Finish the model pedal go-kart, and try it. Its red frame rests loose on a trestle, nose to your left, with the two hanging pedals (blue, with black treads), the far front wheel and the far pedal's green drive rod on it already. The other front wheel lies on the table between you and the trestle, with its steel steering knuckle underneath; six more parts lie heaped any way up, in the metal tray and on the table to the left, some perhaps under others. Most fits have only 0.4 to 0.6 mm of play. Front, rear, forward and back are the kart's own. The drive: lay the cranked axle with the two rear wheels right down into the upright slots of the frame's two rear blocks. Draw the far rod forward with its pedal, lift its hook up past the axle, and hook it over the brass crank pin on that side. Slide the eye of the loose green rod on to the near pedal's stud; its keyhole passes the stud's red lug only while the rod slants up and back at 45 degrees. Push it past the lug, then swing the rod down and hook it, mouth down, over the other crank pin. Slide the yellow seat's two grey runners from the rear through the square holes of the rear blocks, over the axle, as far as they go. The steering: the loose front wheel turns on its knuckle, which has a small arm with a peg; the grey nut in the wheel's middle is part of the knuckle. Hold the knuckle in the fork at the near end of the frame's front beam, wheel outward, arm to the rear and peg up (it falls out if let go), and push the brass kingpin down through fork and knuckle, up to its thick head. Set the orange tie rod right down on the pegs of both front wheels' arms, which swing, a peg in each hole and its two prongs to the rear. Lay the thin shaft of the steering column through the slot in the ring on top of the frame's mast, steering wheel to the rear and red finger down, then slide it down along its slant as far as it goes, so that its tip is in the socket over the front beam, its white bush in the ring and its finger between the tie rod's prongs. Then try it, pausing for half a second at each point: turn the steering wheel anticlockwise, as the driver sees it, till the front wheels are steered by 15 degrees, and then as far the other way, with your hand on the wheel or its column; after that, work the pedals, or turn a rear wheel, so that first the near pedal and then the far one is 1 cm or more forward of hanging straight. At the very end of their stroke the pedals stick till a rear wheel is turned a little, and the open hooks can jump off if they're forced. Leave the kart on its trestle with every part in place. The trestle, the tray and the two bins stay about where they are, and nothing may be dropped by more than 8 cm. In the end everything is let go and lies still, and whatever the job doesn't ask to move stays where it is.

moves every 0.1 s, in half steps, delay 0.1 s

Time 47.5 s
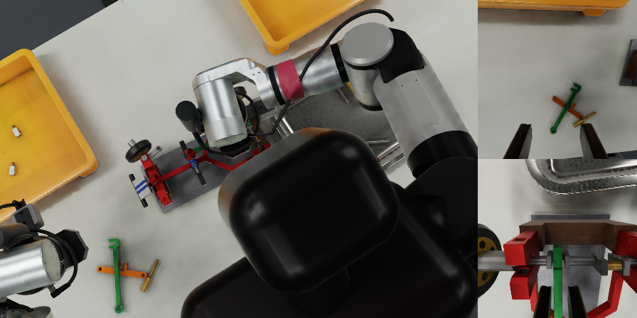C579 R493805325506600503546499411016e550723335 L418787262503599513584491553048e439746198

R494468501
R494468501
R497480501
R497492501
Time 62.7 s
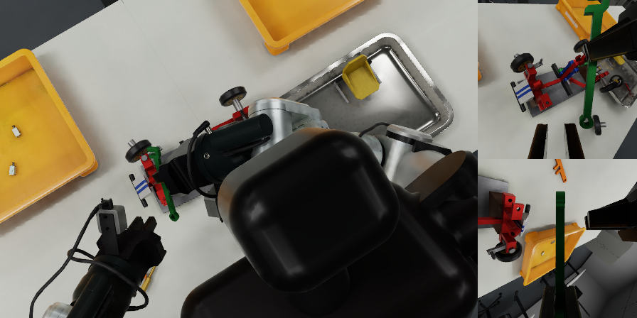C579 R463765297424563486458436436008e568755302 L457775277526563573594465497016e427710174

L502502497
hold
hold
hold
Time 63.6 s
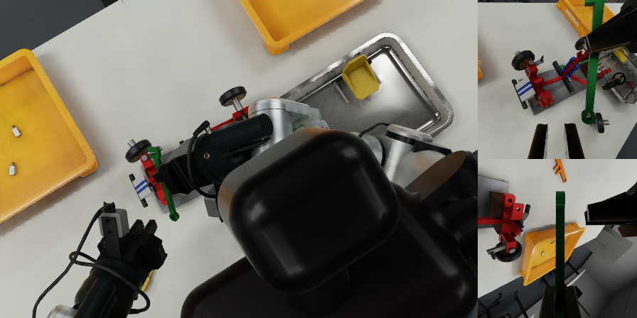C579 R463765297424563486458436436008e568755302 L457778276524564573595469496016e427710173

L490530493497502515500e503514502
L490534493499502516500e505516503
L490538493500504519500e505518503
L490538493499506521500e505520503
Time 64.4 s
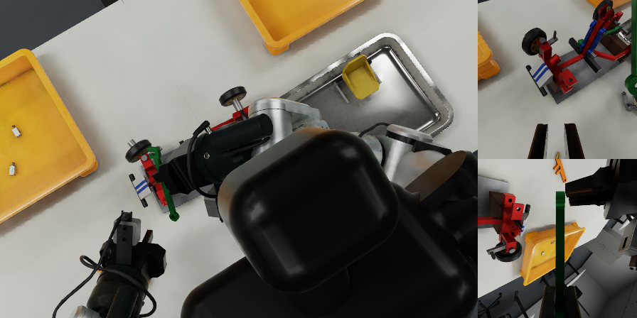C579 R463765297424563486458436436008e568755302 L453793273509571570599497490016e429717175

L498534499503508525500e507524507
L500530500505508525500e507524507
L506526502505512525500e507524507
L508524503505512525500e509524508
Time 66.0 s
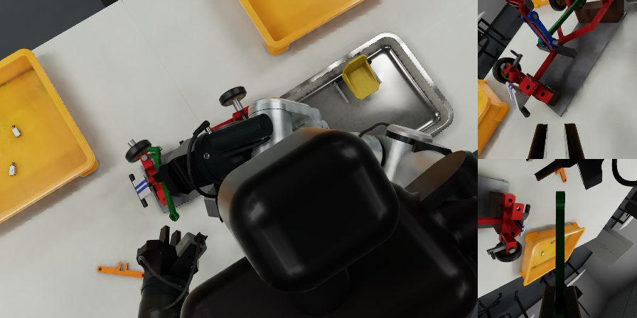C579 R463765297424563486458436436008e568755302 L466802275499554584578553467016e434731180

L508496505e502504504
L502498504e501502503
hold
L501498503
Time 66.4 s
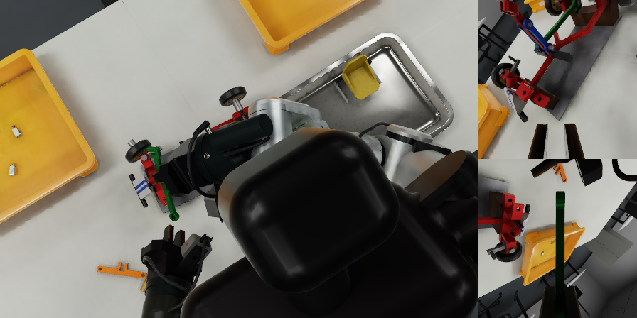C579 R463765297424563486458436436008e568755302 L467802276500553585577554467016e435731180

hold
hold
hold
L499508516e505512508
L498524539e513532520
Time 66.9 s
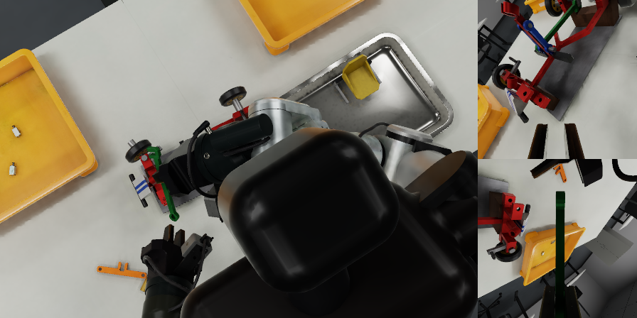C579 R463765297424563486458436436008e568755302 L467802276500553585577554467016e435732181

L498524547e515536524
L499510528e507518514
L499500509
hold
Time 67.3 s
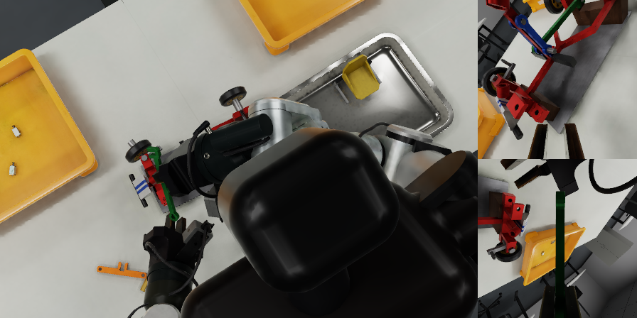C579 R463765297424563486458436436008e567755302 L467806282500552585577555467016e437737184

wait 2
R498498496504492498493e492496509
R489492491512472496493e473482535
R480478490523450494493e449464564
R480464494530438493493e433446581
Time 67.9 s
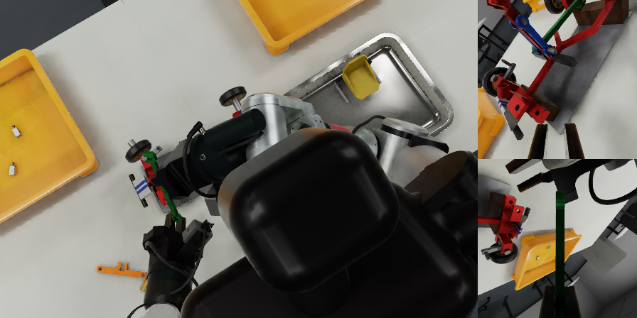C579 R462765295428566478467441427008e564753306 L467806282500552585577554467016e437737184

R482450498529434495493e432434580
R490448501523444498493e440436566
R492460505516464501493e461454542
R497482505507486500493e484478518
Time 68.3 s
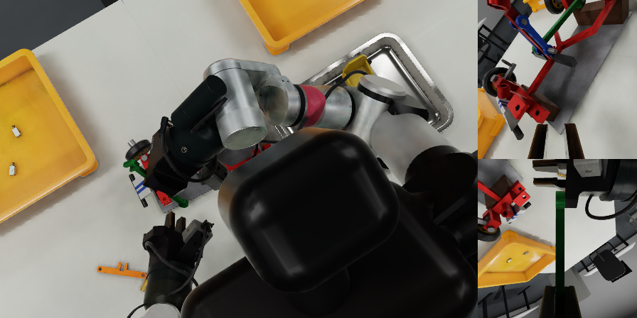C579 R459756294443574463503457410008e552742319 L467806282500552585577555467016e437737184

R501494503
hold
hold
hold
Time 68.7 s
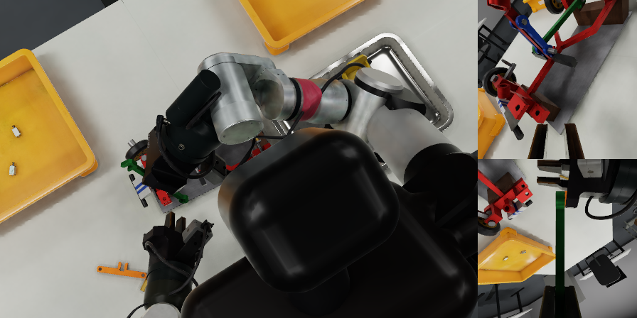C579 R459755294444574463503457410008e551740322 L467806282500552585577555467016e437737184

R499498502525468516493
R499498502550434533493
R500500500559424538493
R501502503559426538493
R502502501557424537493
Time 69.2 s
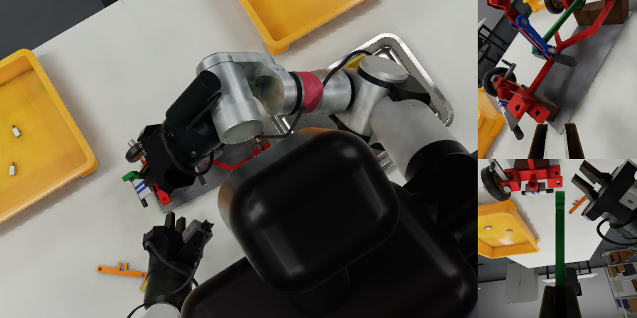C579 R459755294444574463551495414008e552736326 L467806282500552585577555467016e437737184

R500500500557424537493
R499500502557426537493
R501502503557426537493
R501502503557424537493
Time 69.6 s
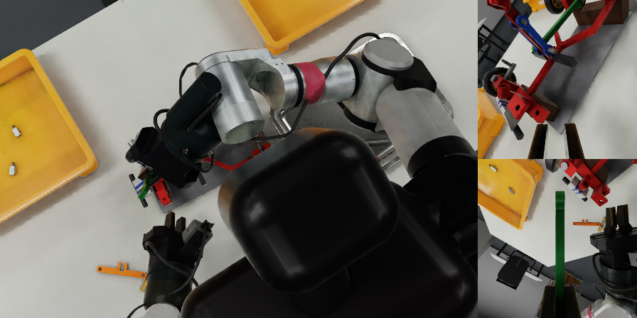C579 R459755294444574463583548471008e553730331 L467806282500552585577555467016e437737184

R499500502557424537493
R499500502559424538493
R499500502558426540493
R502500501532458521493
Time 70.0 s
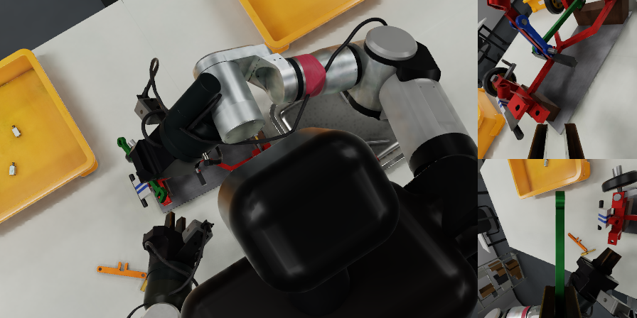C579 R459755294444574463562567541008e554726334 L467806282500552585577555467016e437737184

R502500501507490504493
hold
hold
hold
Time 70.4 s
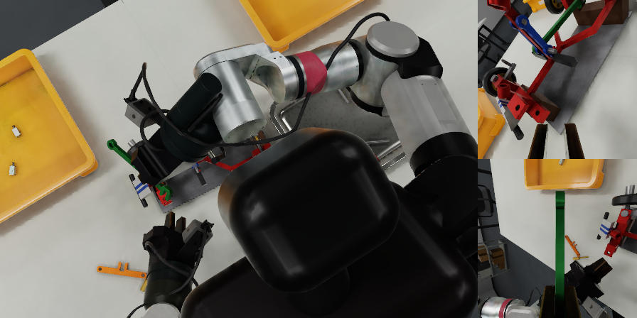C579 R459755294444574463558567546008e554725335 L467806282500552585577555467016e437737184

R503506499504496498493e497498501
R514518497512486493493e492492502
R529530492522472488493e485482505
R542538494531458485493e478474507
R554542502536448481493e476468508
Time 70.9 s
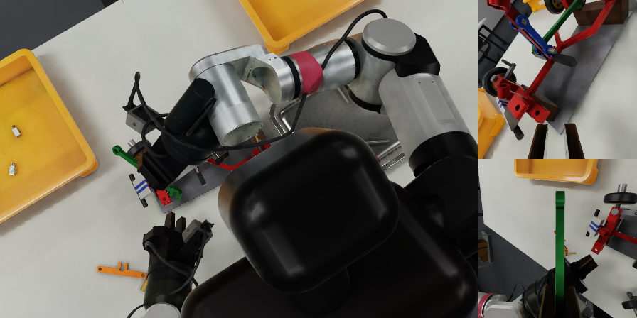C579 R465761293457583465552555566008e551722335 L467806282500552585577555467016e437737184

R562542511539442477493e473464509
R568538520538440475493e471462508
R570530528535440472493e474460507
R565520535529446474493e476462504
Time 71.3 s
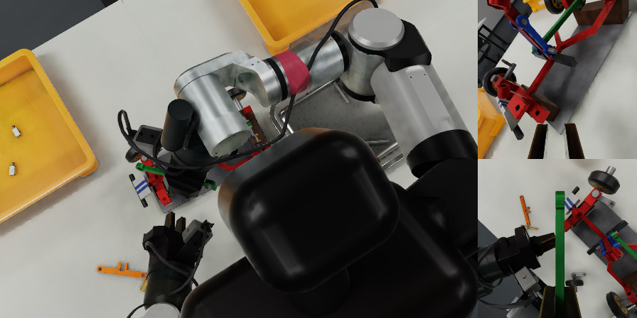C579 R479769297487596476523526594008e546715337 L467806282500552585577555467016e437737184

R555512536524454477493e481468504
R543506530517464480493e484474502
R526502519510478488493e488484500
R509498508505492496493e496492500
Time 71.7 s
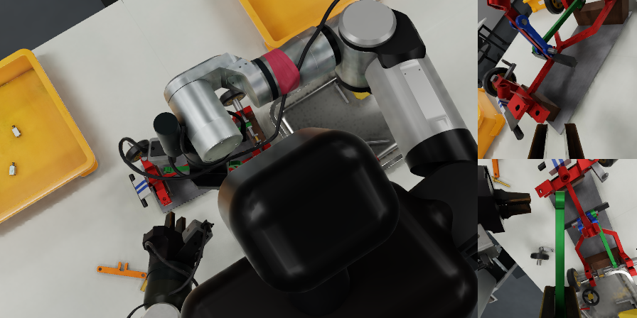C579 R488770303505599487500513599008e543710337 L467806282500552585577555467016e437737184

hold
hold
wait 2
R504510498503494495493e489500495
R509538497508478484493e466500483
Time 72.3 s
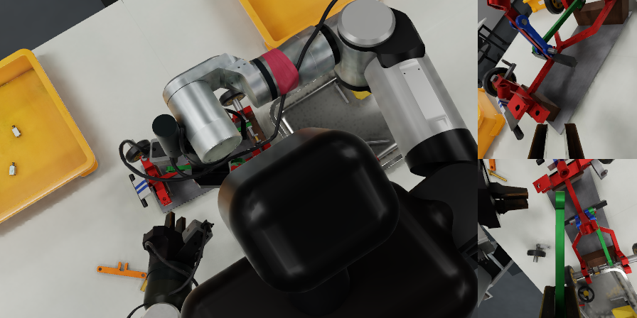C579 R489771303506599489498511599008e540709336 L467806282500552585577555467016e437737184

R516566498513458473493e441500466
R524578511520446465493e427498455
R526570526524446463493e426494449
R519552536525454469493e436494451
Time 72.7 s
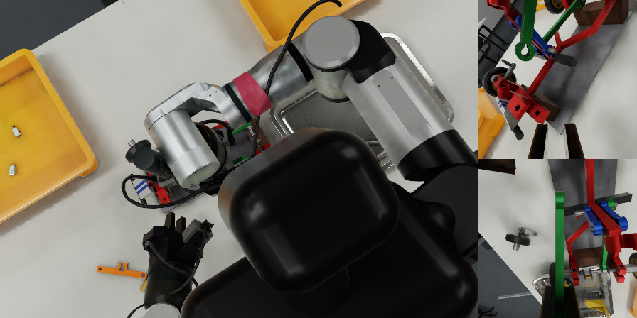C579 R493785305530595507465504594008e531709330 L467806282500552585577555467016e437737184

R510528528519470479493e458496466
R501510513508488491493e482498484
R498502503
hold
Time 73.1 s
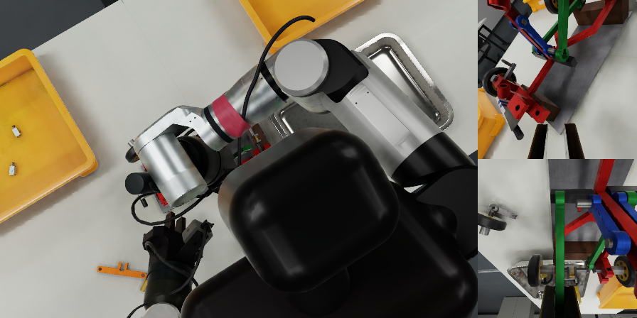C579 R494788309537591519454500589008e524708325 L467806282500552585577555467016e437737184

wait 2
R498500503
R498500506
R497500508
R497498508e491480499
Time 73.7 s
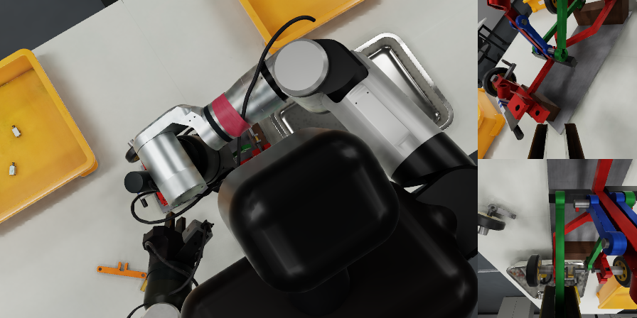C579 R494789310537591519454500589008e524708325 L467806282500552585577555467016e437737184

R497498508e489478498
R498498511
R499500509
R498500506
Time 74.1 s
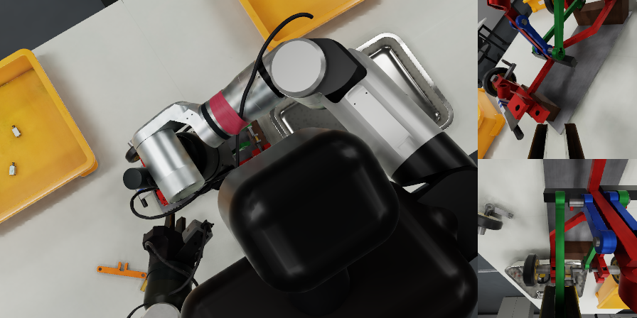C579 R494788311536591519454500589008e523705325 L467806282500552585577555467016e437737184

R498500506
R497500505e493488496
R497500505e492486495
R497498508
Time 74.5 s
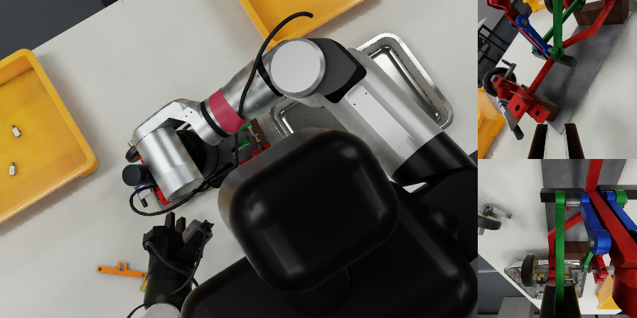C579 R493788312537591518454501589008e523704325 L467806282500552585577555467016e437737184

R500498504
R498500503
R497500505
R497500505
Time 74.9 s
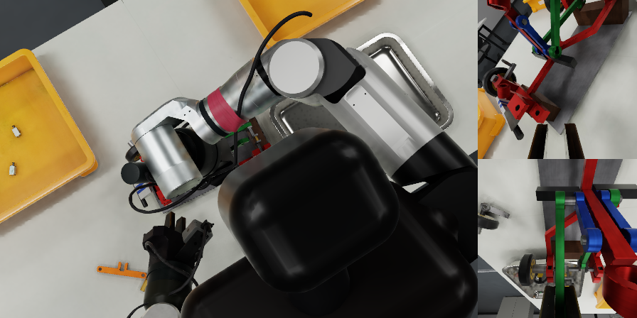C579 R493788313537591519454500589008e522703325 L467806282500552585577555467016e437737184

R498500503
hold
hold
Re493494496
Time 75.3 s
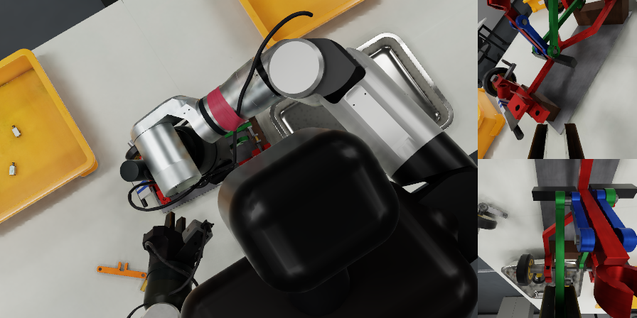C579 R493788313537591519454500589008e522703325 L467806282500552585577555467016e437737184

Re493494496
hold
hold
hold
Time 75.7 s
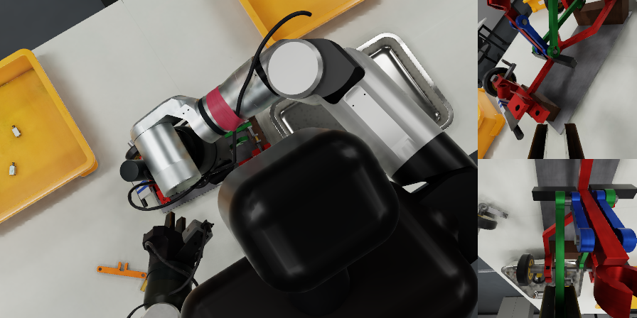C579 R492788313536591519454500589008e522703324 L467806282500552585577555467016e437737184

R499500502
R498500503
R497500505
hold
R499502502
R498502503
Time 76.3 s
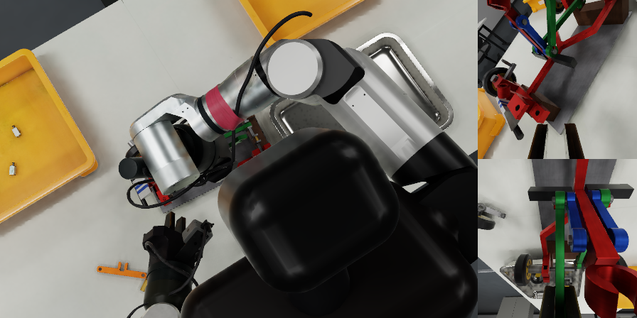C579 R492788314536591519454500589008e522703325 L467806282500552585577555467016e437737184

R500502504499500502493
R501500503
R501500503
hold
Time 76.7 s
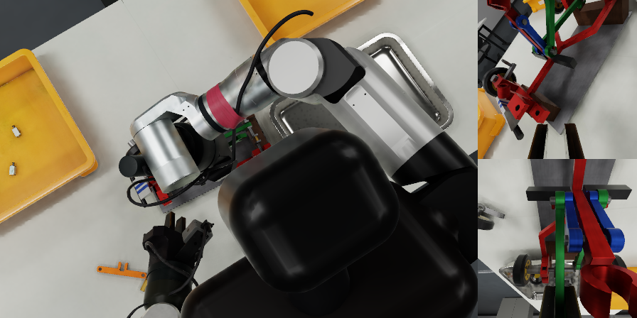C579 R492788315536591519454500589008e523702326 L467806282500552585577555467016e437737184

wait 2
R505508503495500511493
R510516507489500521493
R516516508489500521493
R515514507490500520493
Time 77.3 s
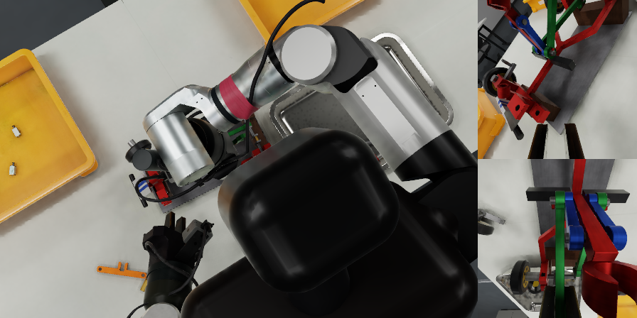C579 R493791315525596513454500589008e529702331 L467806282500552585577555467016e437737184

R513514506491500518493
R511514505492502516493
R509512504493500515493
R507512504492500512493
